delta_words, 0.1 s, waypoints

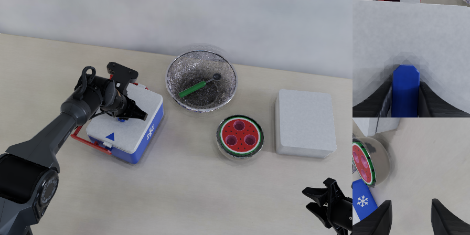R 327 851 220, -49 68 55, 32 72 -62, 40. L -141 841 459, 13 95 29, 91 0 -41, 27. Camera 963, 0 89 46, 100 0 0

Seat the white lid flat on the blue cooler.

R up 1 tipaway 0 open 1 L down 1 near 1 tipaway 0 open 16
